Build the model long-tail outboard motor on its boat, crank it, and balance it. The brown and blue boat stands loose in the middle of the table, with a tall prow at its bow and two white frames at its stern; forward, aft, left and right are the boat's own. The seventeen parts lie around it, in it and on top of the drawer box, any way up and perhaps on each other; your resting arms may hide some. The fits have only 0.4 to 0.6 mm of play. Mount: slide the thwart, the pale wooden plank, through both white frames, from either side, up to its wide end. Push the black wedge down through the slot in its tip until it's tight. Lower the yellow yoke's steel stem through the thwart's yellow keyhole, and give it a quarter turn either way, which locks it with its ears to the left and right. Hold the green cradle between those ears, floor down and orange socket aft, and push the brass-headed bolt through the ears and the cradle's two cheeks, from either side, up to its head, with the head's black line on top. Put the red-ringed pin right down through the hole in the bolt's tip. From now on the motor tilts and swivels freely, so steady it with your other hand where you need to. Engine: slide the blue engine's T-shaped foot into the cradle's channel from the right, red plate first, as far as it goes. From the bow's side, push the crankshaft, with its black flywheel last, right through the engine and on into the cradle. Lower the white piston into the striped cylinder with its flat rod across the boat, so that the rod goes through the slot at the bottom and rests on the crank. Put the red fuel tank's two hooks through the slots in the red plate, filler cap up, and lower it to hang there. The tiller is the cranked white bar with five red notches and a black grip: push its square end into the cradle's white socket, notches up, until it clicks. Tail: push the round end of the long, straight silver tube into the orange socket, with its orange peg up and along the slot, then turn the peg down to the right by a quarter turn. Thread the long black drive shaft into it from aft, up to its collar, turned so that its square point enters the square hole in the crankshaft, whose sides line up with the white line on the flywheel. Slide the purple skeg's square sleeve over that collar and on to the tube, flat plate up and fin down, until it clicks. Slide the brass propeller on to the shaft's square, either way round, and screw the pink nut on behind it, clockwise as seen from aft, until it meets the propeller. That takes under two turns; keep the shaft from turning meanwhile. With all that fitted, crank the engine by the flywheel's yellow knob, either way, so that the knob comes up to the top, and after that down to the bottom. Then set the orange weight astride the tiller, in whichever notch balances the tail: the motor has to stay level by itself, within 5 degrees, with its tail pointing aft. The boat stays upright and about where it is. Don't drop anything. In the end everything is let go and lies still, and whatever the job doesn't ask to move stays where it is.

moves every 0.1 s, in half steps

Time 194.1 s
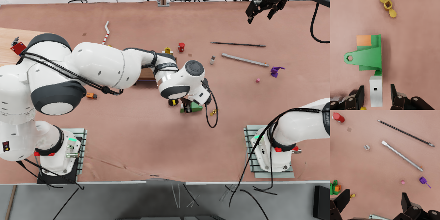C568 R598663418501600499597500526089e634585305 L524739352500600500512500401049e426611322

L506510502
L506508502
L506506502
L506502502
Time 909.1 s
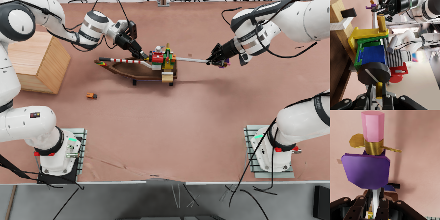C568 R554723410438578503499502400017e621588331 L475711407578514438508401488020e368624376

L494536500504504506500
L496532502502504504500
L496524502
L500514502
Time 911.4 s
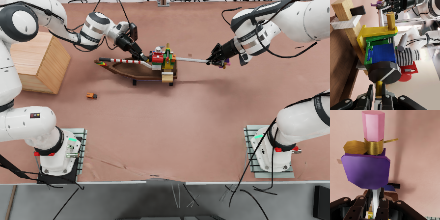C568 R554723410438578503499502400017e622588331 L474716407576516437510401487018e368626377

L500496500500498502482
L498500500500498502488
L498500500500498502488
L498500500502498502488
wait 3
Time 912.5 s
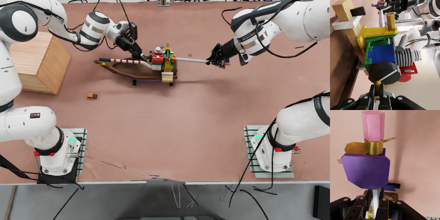C568 R554723410438578503499502400017e622588331 L474715407576517437511402486012e369626376

hold
hold
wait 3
L500500500508502498490
L500500500518502499490
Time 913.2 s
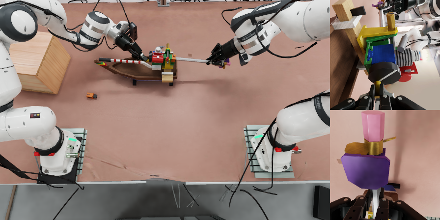C568 R554723410438578503499503400017e621588331 L474715407576518438511402485012e369625376

L500502502526504499490
L500502504532504499490
L500502506536506499490
L500504506538506499490
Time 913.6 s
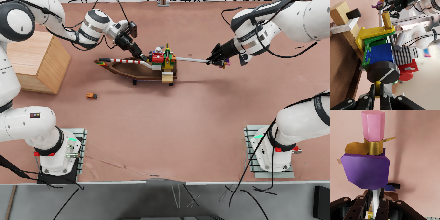C568 R554723410438578503499503400017e622588331 L474715407576524439511404475012e369622374

L500504508538506499490
L500504510538506501490
L500506512538506501490
L500506512538506501490
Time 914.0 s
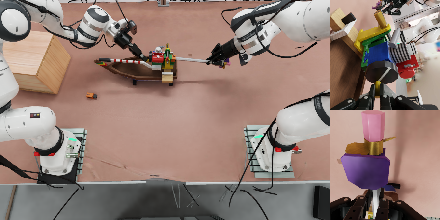C568 R554723410438578503499503400017e622588331 L474716407575535443510410458012e370616370

L500506512538506501490
L500504512538506501490
L500504514538506501490
L500504514538506501490
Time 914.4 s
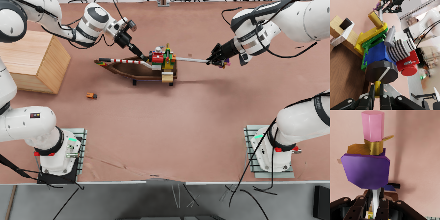C568 R554723410438578503499503400017e622588331 L474716408574544449509418443012e371611366

L500504514538506501490
L502502514538506501490
L502500512536506501490
L502500512536506501490
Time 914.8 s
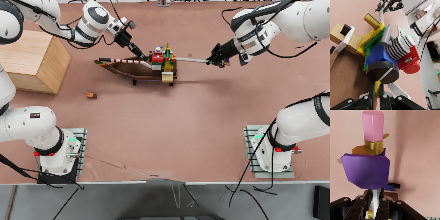C568 R554723410438578503499503400017e622588331 L474717409572553456508430429012e372607362

L502498510526504501490
L502498508516504501490
L502498506508502498490
L502498508
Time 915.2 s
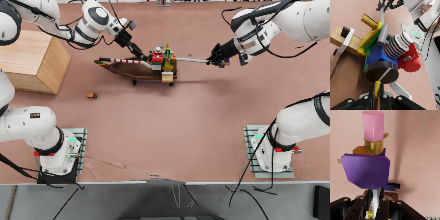C568 R554723410438578503499503400017e621588331 L474717409571557459508435424012e373605359

L502498508
L502498508
L502498508
L502498506
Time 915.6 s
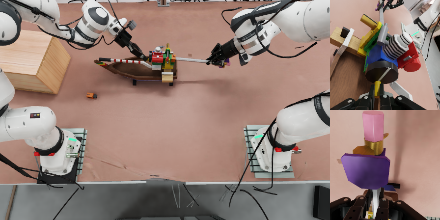C568 R554723410438578503499503400017e621588331 L474717409571557459507436424012e373605359

L502498506
L504498506
L504498506
L504498506
L504498506
L504498508504500500490
L504498508508500500490
L504498508510500500490
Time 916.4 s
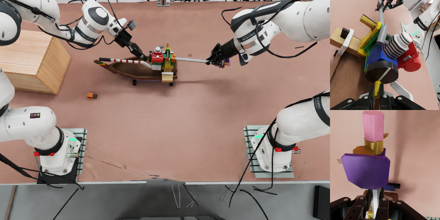C568 R554723410438578503499503400017e621588331 L474717410571557459506437422012e373605359

L504498508512500500490
L504496508514500500490
L504496508514498500490
L504496506512498502490
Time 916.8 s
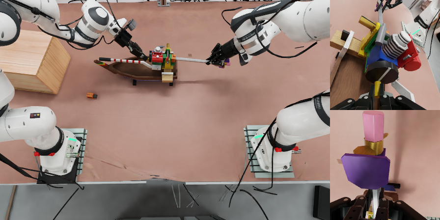C568 R554723410438578503499503400017e622588331 L474717410571559461505441420012e373604359

L504496506508498502490
L504496504506496502490
L504496502
L504496500
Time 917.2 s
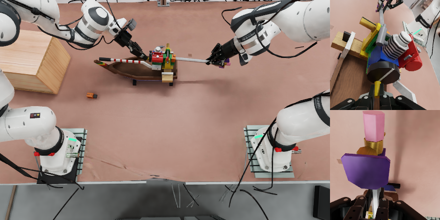C568 R554723410438578503499503400017e621588331 L474717411571559462505442419012e373604358

L504496500
L504496498
L504498498
L504498496
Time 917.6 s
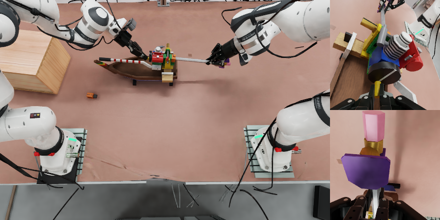C568 R554723410438578503499502400017e621588331 L474717411571561464507444418012e373603357

L504498498
L504498498
L504498498
L504498498
L504498498498502500514
L504498498498502500507
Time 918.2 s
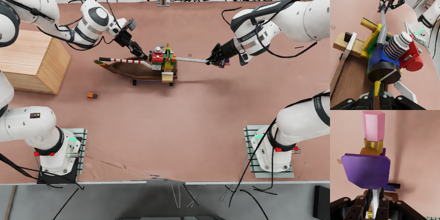C568 R554723410438578503499502400017e621588331 L474717411571561465507444418012e373603357

L504498498498502500507
L502498498
hold
hold
hold
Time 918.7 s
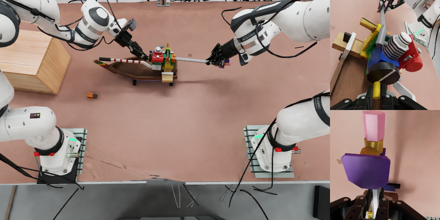C568 R554724410438578503499502400017e621588331 L474717411571561464507444418019e373603357

hold
hold
hold
hold
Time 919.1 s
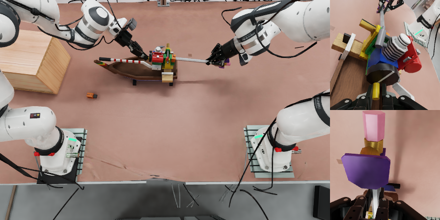C568 R554724410438578503499502400017e621588331 L475716411571560464507443418019e373603357

L492498502
L488494506
L480488509
L474484513
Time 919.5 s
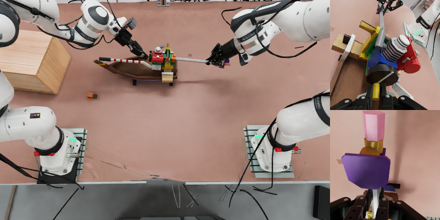C568 R554724410438578503499502400017e621588331 L474715412571560463506443418019e373603357

L463478515
L455472516
L447456520
L441444522
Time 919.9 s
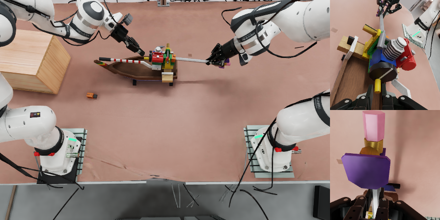C568 R554724410438578503499502400017e621588331 L470711415572559463505442419019e371602356

L453456514
L468472507
L482490497
L490502494
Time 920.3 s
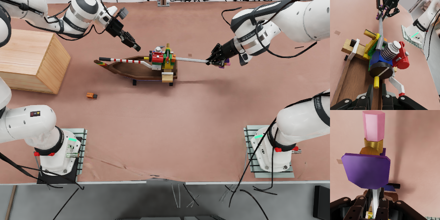C568 R554724410438578503499502400017e621588331 L466706417572559464506443418019e370600353

L490506494
L490506494
L490506494
L492504494
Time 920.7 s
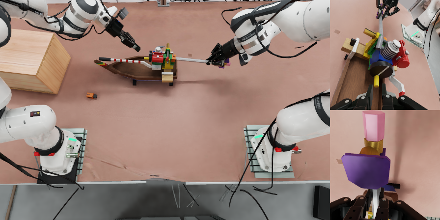C568 R554724410438578503499502400017e621588331 L465706417571560463506443418019e370600353

L492504496
L494502498
L494500500
hold
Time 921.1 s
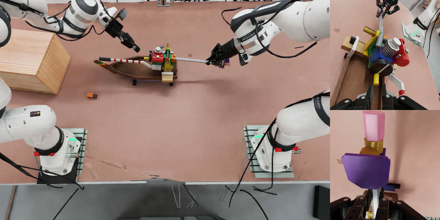C568 R554724410438578503499502400017e621588331 L465707416571560463506443418019e370599352

hold
hold
hold
hold
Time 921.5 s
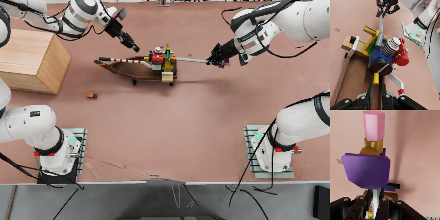C568 R554724410438578503499502400017e621588331 L464706416571561463506443418019e370599352

hold
L506522490500500498484
L509538480500500498484
L511540482502500498485
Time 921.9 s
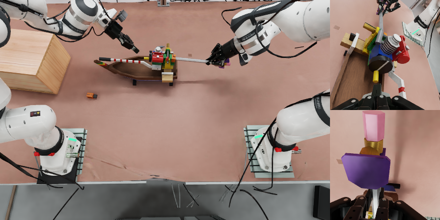C568 R554724410438578503499502400017e621588331 L464709414570561463507443418003e370599352

L515542483
L521540485
L524536487502498494500
L528532491500498492497
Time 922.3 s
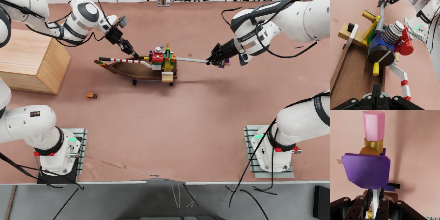C568 R554724410438578503499502400017e621588331 L463714411569563463508444418003e371599352

L530526495500498492497
L534520499500498492497
L540516503500498490500
L542512505500498490500
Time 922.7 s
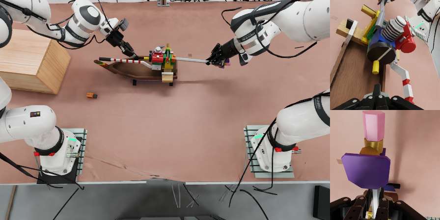C568 R554724410438578503499502400017e621588331 L463716410568563463508444418000e371599352

L542510505500498490500
L540510507500498490514
L540508509500498490500
L540506509498498490500
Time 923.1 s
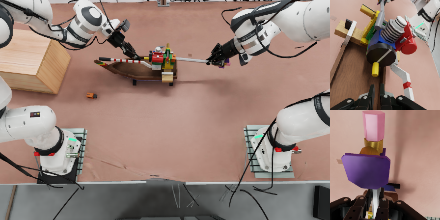C568 R554724410438578503499502400017e621588331 L465717409568563464508444418014e372600353

L536506509498498490489
L536504511498498490489
L534504513498498490490
L534504513500498490500
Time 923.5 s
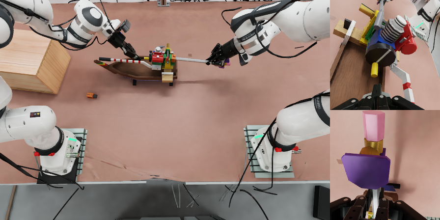C568 R554724410438578503499502400017e621588331 L465717409568563463508444418003e372600353

L534504513500498490500
L534504513500498490500
L530502513498498492497
L520502511498498494497
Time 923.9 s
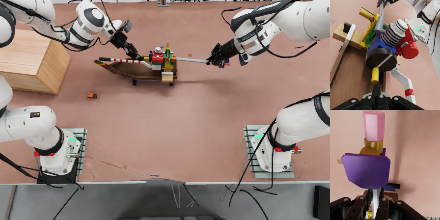C568 R554724410438578503499502400017e621588331 L468718409570562464507444418003e372601354

L512500510
L504498506
L502496504
L502496502
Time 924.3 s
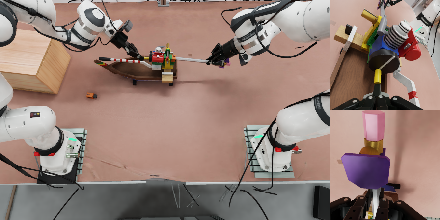C568 R554724410438578503499503400017e621588331 L469718411571560464507443418000e372602356

L502496500
L502496500
L502496500
L502496500
L502496500
L502496500
L502496500
L502496500
L504496500
L506496500
L504496500
L504498498
L504498498
L504498498
L504498498
L504498498
L504498498
L504498498
L504498498
L504498498
L504498498
L504498498
L504498498
L492496498
L482496499
L460482507
L439468514
L419450519
L403440519
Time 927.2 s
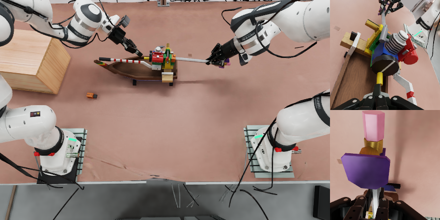C568 R554723410438578503499503400017e621588331 L466713415573559465507443418000e370601355

L406430511500504504500
L414422503500504506500
L432416492500506508500
L447414484498504510500
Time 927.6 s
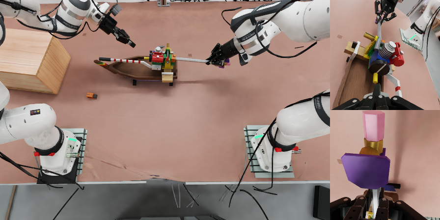C568 R554723410438578503499503400017e621588331 L460701418575557466504444417000e368597349

L455412482498502512500
L459412481496502512500
L459410483496500512500
L459410485496500510500
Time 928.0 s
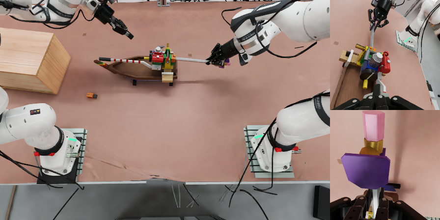C568 R554723410438578503499503400017e621588331 L460684418573558465504445417000e371593341

L456412486496498510500
L456412486494498508500
L456444488494498508500
L456476488494498508500
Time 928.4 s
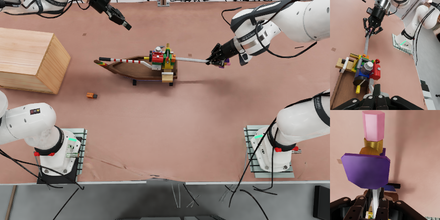C568 R554723410438578503499503400017e621588331 L460670417573559465503445416000e372590335

L458502491494498508500
L458514491494498508500
L458516491494498508500
L458516491494498508500
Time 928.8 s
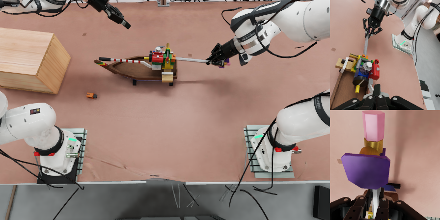C568 R554723410438578503499503400017e621588331 L459669417573558464504445417000e372590334

L462516491494498508500
L470514491496498508500
L482512491500500508500
L492508492502500506500
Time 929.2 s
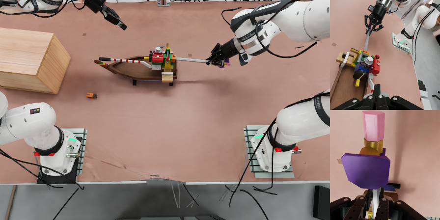C568 R554723410438578503499503400017e621588331 L455670417572559464506442418000e371590334

L498504492
L500500496
hold
hold
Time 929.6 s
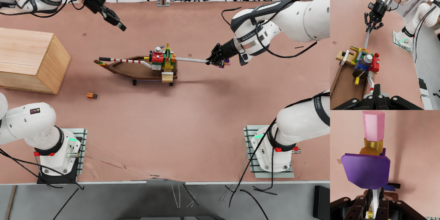C568 R554723410437578503499502400017e621588331 L454670416571560464506443418000e372589332

L504502504
L504504504
L504504504
L504504504
L504502504
L504502504
